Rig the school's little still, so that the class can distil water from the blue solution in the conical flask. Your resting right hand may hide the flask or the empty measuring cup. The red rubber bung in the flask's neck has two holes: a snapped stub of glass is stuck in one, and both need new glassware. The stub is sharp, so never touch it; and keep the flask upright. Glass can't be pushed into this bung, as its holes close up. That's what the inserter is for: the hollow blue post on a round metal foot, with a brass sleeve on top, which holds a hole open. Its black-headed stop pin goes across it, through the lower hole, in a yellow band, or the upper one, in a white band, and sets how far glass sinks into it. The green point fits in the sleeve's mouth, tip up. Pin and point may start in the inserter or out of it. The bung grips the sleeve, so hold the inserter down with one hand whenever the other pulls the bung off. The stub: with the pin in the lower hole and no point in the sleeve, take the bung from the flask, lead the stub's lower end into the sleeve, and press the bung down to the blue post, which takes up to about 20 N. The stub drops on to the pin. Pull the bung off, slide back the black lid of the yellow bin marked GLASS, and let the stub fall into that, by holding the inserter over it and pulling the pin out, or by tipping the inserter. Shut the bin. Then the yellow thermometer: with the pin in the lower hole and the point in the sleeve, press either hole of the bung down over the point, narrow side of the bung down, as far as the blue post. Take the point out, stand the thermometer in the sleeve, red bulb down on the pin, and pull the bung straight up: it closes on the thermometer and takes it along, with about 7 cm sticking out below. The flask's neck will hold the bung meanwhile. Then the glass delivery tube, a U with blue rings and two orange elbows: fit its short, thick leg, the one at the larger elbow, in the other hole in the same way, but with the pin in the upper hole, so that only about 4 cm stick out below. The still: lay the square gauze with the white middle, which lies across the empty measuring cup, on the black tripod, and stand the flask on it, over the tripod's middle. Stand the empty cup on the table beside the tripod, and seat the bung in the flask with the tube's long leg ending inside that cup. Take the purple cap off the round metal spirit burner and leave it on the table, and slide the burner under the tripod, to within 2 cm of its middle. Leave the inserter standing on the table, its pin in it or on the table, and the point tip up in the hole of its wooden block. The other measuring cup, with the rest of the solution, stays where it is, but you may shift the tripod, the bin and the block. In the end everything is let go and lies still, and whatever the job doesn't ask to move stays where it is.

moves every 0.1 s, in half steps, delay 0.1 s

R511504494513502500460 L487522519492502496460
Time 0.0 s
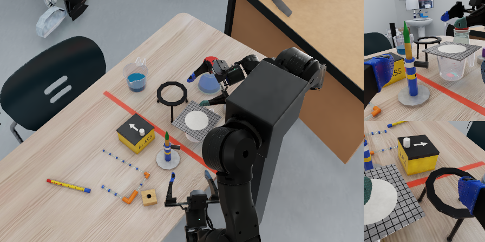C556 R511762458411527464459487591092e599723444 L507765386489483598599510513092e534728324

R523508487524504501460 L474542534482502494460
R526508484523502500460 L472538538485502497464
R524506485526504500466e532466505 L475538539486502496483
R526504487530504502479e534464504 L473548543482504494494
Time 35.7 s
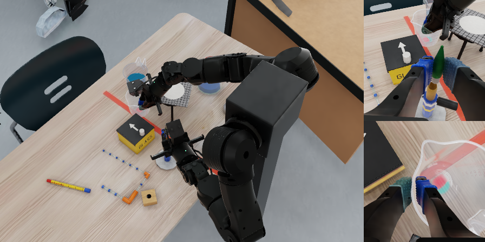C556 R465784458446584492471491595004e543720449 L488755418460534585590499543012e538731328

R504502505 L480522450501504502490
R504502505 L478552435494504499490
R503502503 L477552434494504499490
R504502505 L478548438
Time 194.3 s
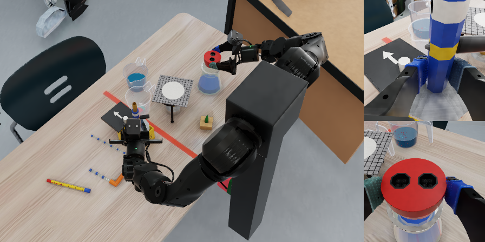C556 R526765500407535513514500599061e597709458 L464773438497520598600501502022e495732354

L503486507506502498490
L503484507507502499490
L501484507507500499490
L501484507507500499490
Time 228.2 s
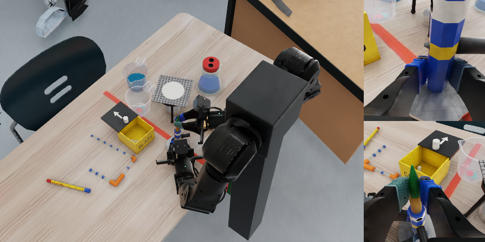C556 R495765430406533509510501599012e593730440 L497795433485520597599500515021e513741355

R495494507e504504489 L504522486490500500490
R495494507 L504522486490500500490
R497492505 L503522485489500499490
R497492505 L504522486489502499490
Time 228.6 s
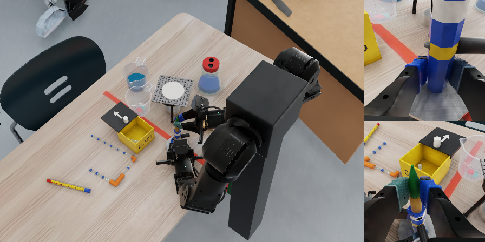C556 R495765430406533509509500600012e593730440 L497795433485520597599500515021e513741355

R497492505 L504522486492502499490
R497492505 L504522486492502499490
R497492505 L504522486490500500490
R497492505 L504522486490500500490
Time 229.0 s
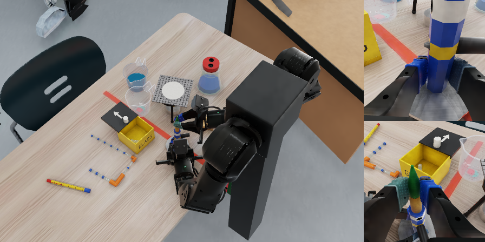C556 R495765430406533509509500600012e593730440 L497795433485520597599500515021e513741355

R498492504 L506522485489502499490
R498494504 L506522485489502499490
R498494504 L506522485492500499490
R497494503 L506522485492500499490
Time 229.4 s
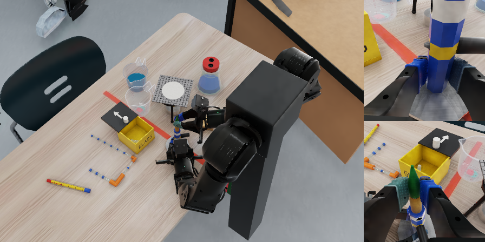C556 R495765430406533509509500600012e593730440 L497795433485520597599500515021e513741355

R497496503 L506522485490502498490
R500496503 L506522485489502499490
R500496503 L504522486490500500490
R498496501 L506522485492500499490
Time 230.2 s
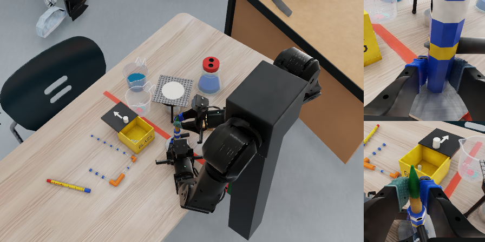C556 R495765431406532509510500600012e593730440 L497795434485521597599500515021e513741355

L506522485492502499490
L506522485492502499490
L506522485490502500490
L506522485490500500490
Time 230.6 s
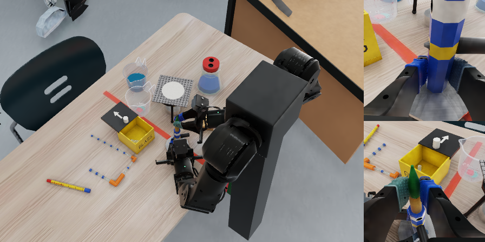C556 R495765431406532509510500600012e593730439 L496795433485520597599500515021e513741355

L506522485489502499490
L506522485490502498490
L506522485492502499490
L506522485492500499490
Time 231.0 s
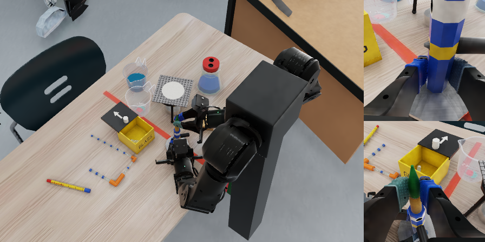C556 R495765431406532509510500600012e593730439 L496795433485520597599500515021e513741355

L506522485490500500490
L506522485489502499490
R500500500500502500520 L506522485489502499521
R500500500500500500520 L507522484492500499521
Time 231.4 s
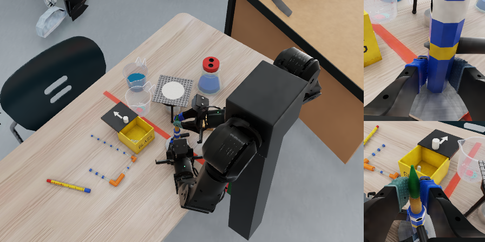C556 R495764431406532510511500599015e593730439 L496795434485521597599500515024e513741355

R502502499500500500515 L506520485492500499517
R502504496 L504514489
R528496506 L504510492
R554490518 L504510492
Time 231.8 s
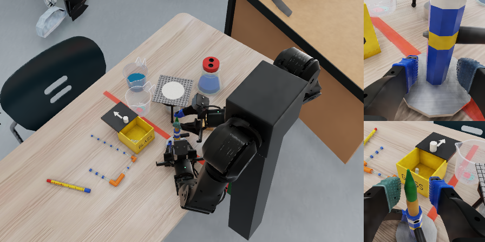C556 R496763432405529511511499599030e595728440 L497797432485523596599500515041e513741355

R549496517 L504510492
R535504531497502497500 L502510490
R529506549496506498500 L502510490
R533512566499510496500 L502510490
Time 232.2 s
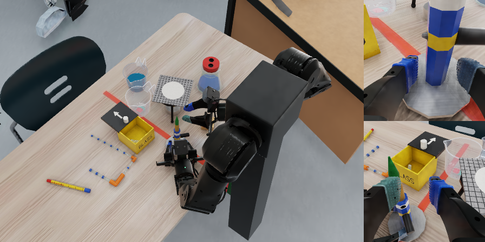C556 R504761440405529513514500599030e601723443 L497796433486523596599500515041e513741355

R538514562499512496500e524478501 L502504496498500501500
R541516560498514494500e523480497 L503498503501500502500
R544518560498516494500 L502494509504500502500
R527512537499510496500 L502496506
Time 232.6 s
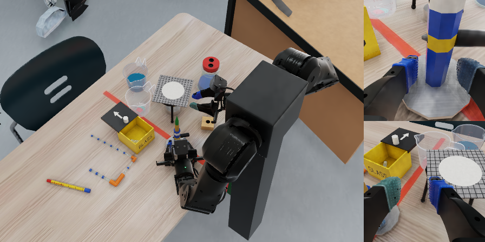C556 R510762453407530523524500597030e605718444 L497795433485521597599500515041e513741355

R529516536498510494500
R536514548496512495500 L500506497
R545516562499514496500 L500506497
R529514536499508496500 L500506497
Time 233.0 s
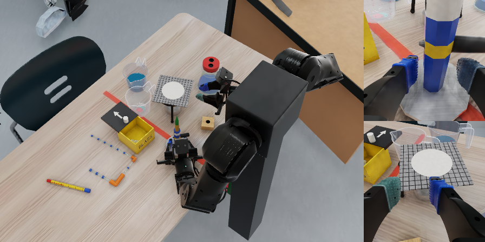C556 R516763463410530531533500594030e607715444 L497795434485520597599500515041e513741354

R529516536498510494500 L501492473
R536514548496512495500 L501480450494500499500
R543516563499516496500 L499478429489500499500
R527514537499510496500 L496494444490500500500
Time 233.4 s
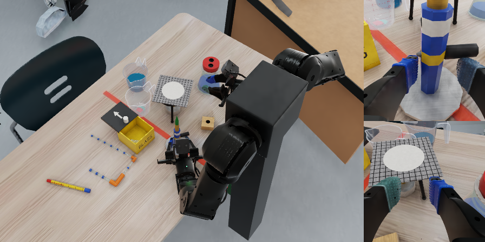C556 R522764473413531539541500591030e608713445 L498790429486521597599499514041e512739347

R528514534496508495500 L486486454487500500500
R536514548496512495500 L478472454483500498500
R544514564499516496500 L470460444484502500500
R529512536497510497500 L479480458488502502500
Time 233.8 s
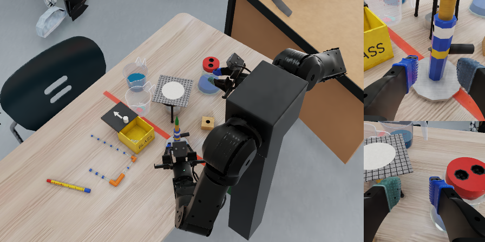C556 R528765483417532547549500587030e609712446 L495783422488527595599499513041e508734336

R529514536497510497500 L476488473486502501500
R536516548496512495500 L471488483483500498500
R544516564498516494500 L458476483484502500500
R529510539497510497500 L471488487487502500500
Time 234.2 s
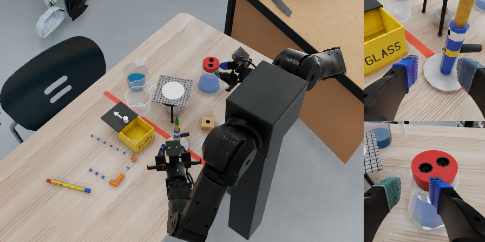C556 R534768493422534553557500582030e609711446 L491780418489536593599499512041e504728331

R511506514 L457492504486502501500
L443494518482502499500
L443486518487500503500
L443490525488500502500
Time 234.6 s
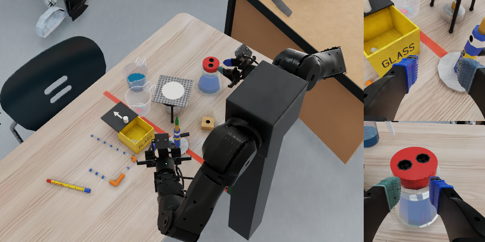C556 R536768494424534555558500581030e609711446 L482777421490543590599500511041e499726332

L443502531484502500500
L438500538486502501500
L437494543487502500500
L436496544486500499500
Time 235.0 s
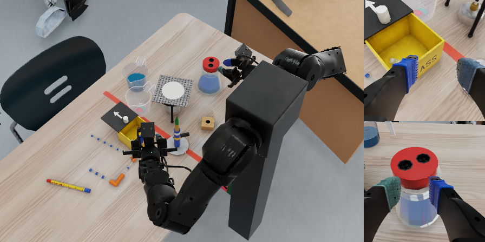C556 R536768494423534554558501581030e609711446 L472778427493553584600500508041e495727339

L440496541487500500500
L461496529493500501500
L471500521494500499500
L473506517492500499500
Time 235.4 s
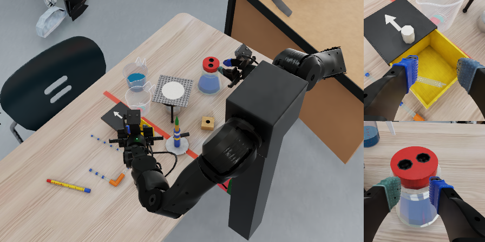C556 R536768494423534554558501581030e609711446 L463777434493557582600500508041e491727347

L471504518492500499500
L478502518493502498500
L483504511493500498500
L488506507494500499500
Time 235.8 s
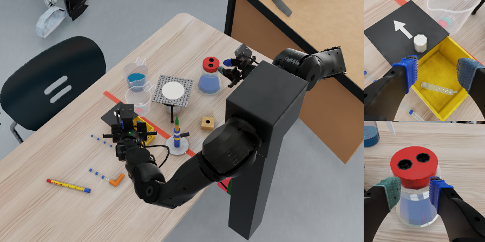C556 R536768494423534554558501581030e609711446 L458777437494560579600500508041e489727352

L489506506494502499500
L489508506493502498500
L487506506494500499500
L491506505
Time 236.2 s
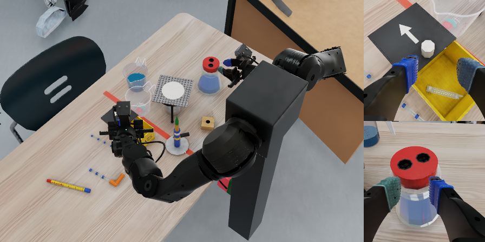C556 R536768494423534554558501581030e609711446 L455776439494562578600500507041e488727355

L496508501
L500508497
L502508496
L502508496
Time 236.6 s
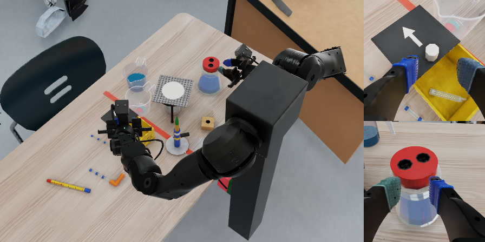C556 R536768494423534554558501581030e609711446 L455777439494563578600500507041e487727357

L502508496
L502508496
L501508494
L501508494
L502506496
L502506496
L502506496
L502506496
L502506496
L499504496
L499504496
L502506496
L500504497
L500504497
L500504497
L500504497
L500504497
L500504497
L500504497
L500504497
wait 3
R500500500500500500540 L497516515497500500494
R499500498500500500540 L492532532497500500494
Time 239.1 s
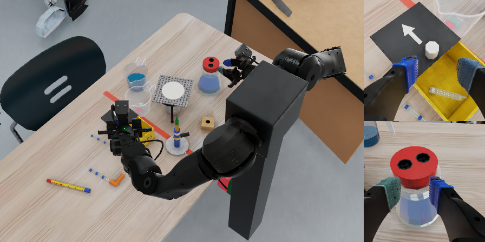C556 R536768494423534554558501581044e609711446 L454779439494564576600500508039e487727360

R500500500500500500533 L496528542
R499498498500500500514 L498518542
R482506507 L499508527
R469514512 L500500513
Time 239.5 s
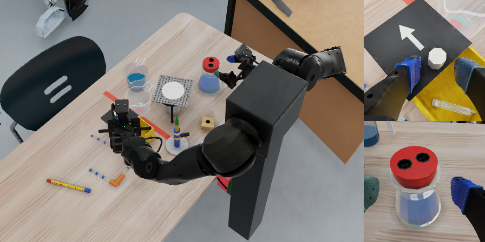C556 R535768496424535555558500581077e608712447 L453784446495564576600499508036e488727368

R465516511 L501498504
R473518504
R484512503
R487510503
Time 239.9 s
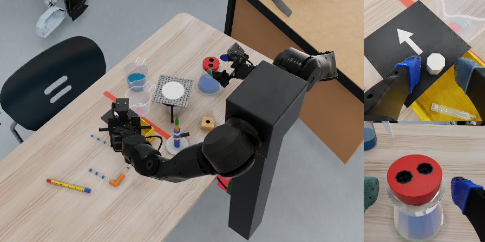C556 R530770498424534555558500581077e604716447 L454784446495564576600499507036e488727369

R487510503
R484508503
R487510503
R487510503
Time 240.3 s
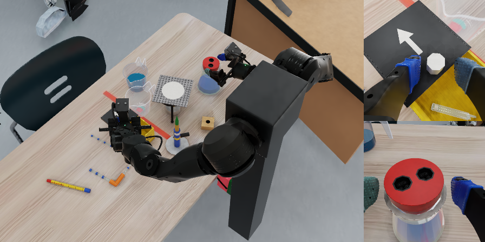C556 R527771500424534555558500581077e602718447 L454784446495564576600499507036e488727369

R487510503
R490508500 Le492492499
R495506497 Le492492499
R498504494 L495500497
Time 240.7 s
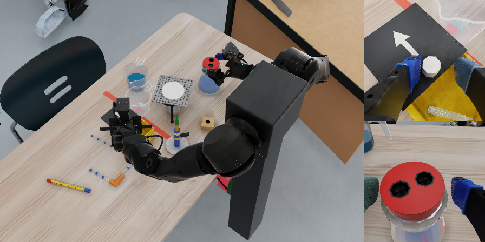C556 R526772501424534555559500581077e601719447 L455784447496564577600499506036e488726370

R497504493 L489498493
R497504493 L491498495
R498504494 L492500493
R498504494 L492500493
R497504493 L492500493
R497504493 L492500493
R498504494 L492500493
R498504494 L493500495
R497504493 L493500495
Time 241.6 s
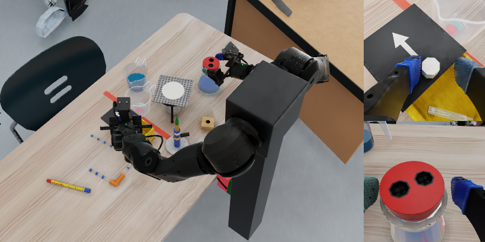C556 R526772501424534555559500581077e601719447 L454784447496564577600499506036e487726370

R497504493 L495500497
R497504493 L495500497
R497504493 L496500495
R497504493 L496500495
R499502496 L496500495
R500502497 L497502497
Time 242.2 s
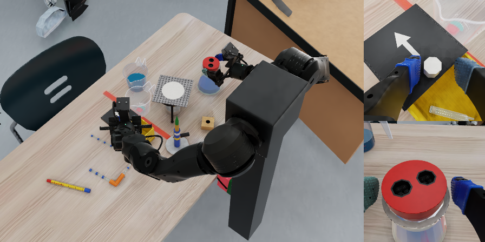C556 R526772500424534555558500581077e601720447 L454784447495564577600499506036e487726370

L497502497
L497502497
L497502497
L497502497
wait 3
L499502498500498500464
L499500498500500500464
L500500500500500500479
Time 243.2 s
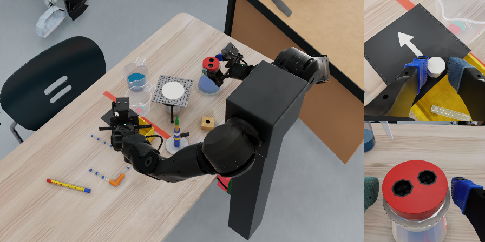C556 R526772500424534555558500581077e601720447 L453784446494564577600500508016e487726369

L503500500500502497485
L504502499500502497485
L503500500500500500485
hold
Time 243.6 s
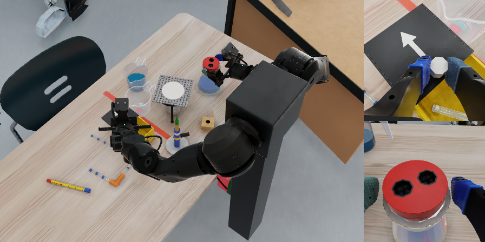C556 R526772500424534555558500581077e601720447 L453784446495564577600500507016e487726369

hold
L522500482
L542500466
L553502452
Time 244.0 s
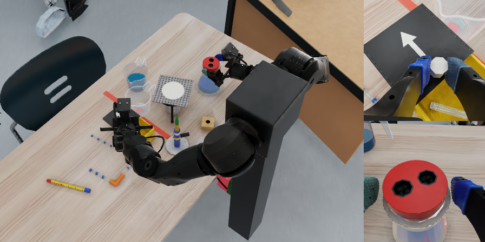C556 R526772500424534555558500581077e601720447 L457784444494564576600500508016e488726364

L555502450
L555502450
L555502450
L534502469
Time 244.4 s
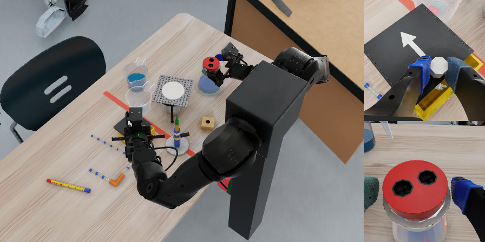C556 R526772500424534555558500581077e601720447 L467784435494564576600500508016e489728351

L514502486
L496488508506500501490
L489474522510500502490
L486460524510500502490
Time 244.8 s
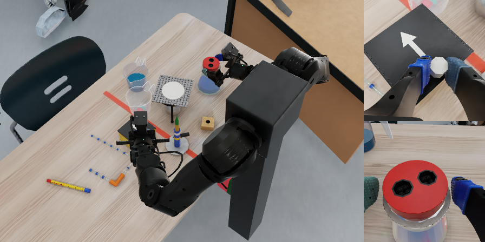C556 R526772500424534555558500581077e601720447 L468784433494564577600500507016e490727348

L485448525510498502490
L466448543513484503490
L442452562514470504490
L434460571514464504490
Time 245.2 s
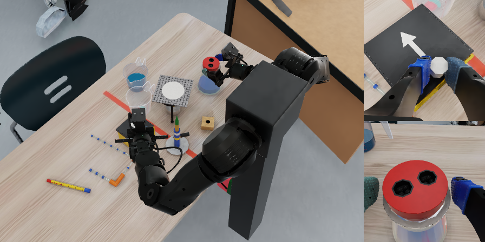C556 R526772500424534555558500581077e601720447 L463782436486566574598500518016e490728351

L451462573517470505490
L471464560515482503490
L484478541513494503490
L486490530513496503490
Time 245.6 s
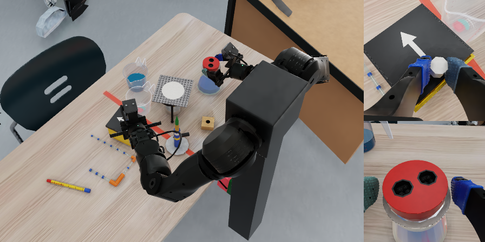C556 R526772500424534555558500581077e601720447 L458782443476565572595500532016e491730358

L491492518508498504490
L501486514507502502490
L508490509
L508490509
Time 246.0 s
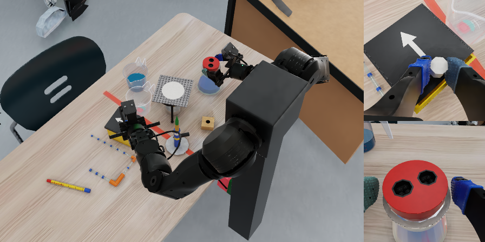C556 R526772500424534555558500581077e601720447 L457784443474564572594500533016e491730359

L508494507503502500490
L510496502
L510500500500500500490
L513504500499502498490
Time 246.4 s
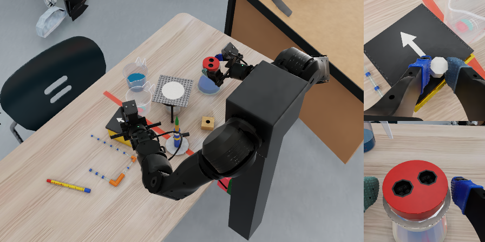C556 R526772500424534555558500581077e601720447 L458784442474564572594500534016e492731359

L510502500
L506500501
L504498502
L504500502
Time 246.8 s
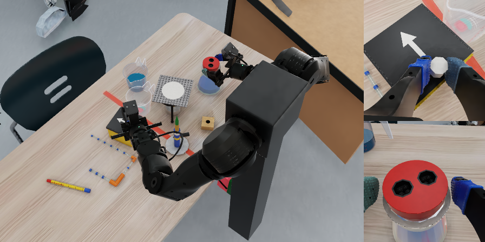C556 R526772500424534555558500581077e601720447 L458784442474564572594500533016e492731358

L504500502
L504500502
L504500502
L504500502
L504500502
L504500502
L504500502
hold
L509500498
L512500496
L512500496
L505500496
hold
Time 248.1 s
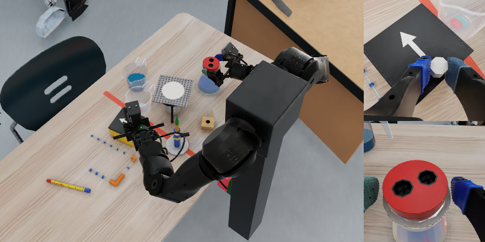C556 R526772500424534555558500581077e601720447 L460784442475564573595500532016e492731357

hold
hold
R500500500500500500460 L499500498500498500527
R500500500500500500460 L499500498500498500527
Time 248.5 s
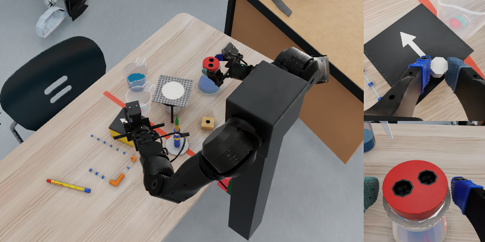C556 R526772500424534555558500581063e601720447 L461784442476564573595499532021e492731357

R500500500500500500460 L499500498500498500521
R499500498500498500460 L497502497
R500500500500498500460 L495502497
R500502500500500500460 L495502497
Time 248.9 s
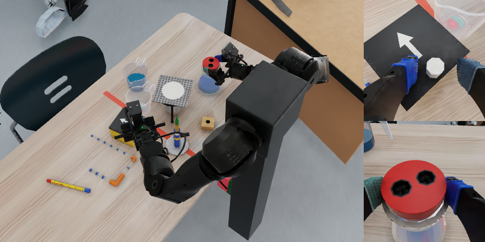C556 R526772500424534555559500581061e601720447 L461784442476564573595499532042e492731356

L495502497
L495502497
L493502495
L495476481497502505500
L497452464493506508500
L492462468495504507500
L482488468489510512500
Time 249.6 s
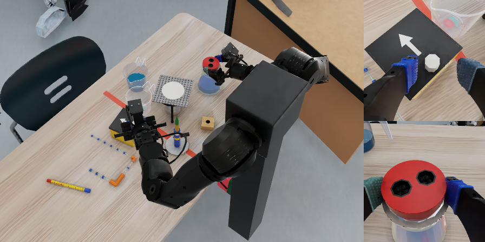C556 R526772500424534555559500581061e601719447 L462777439477564573596502528042e490729352

L478502466483518517500
R499472498 L471502464479524522500
R499442498 L467500465480524524500
R490432478503486503490 L465502466479524525500
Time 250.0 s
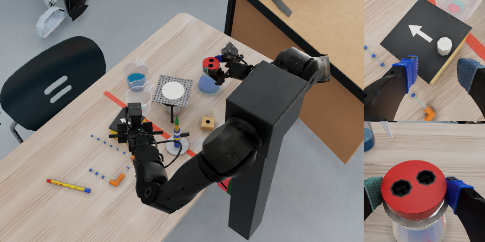C556 R525769499424536554558501581061e602717448 L459778433481570568598516511042e487725348

R481440461505476503490 L464504465479524525500
R479458445503470500490 L466502468480524524500
R475464441503468500490 L468502470481522521500
R481476454503476500490 L474502477487514516500
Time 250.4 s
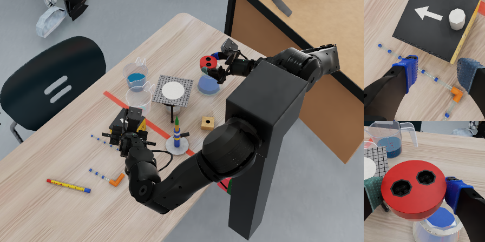C556 R521760489414534538541501591061e606710450 L455780426482577561595530490042e485721347

R482480453501476502490 L475500479487514516500
R479478442501472502490 L476502473484520518500
R481478454503476500490 L475500479487516516500
R479476452503476500490 L473500476487514516500
